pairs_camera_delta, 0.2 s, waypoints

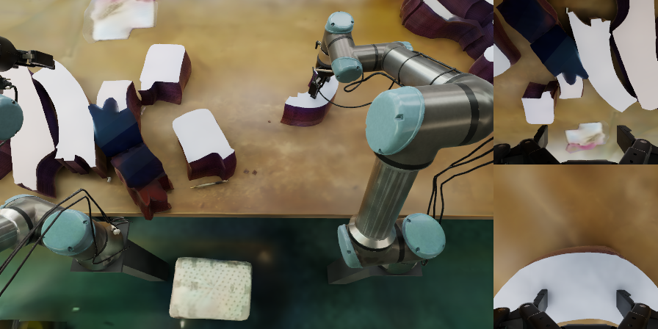R 269 -277 1214, 1 40 92, -60 74 -32, 88. L -532 -251 831, 2 -11 99, -100 -3 2, 88. Camera 1095, -1 -41 -91

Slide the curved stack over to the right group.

R: position x=+26 y=+5 z=+0 rotation rx=-0.5 ry=+0.6 rz=+0.1 grip=-1
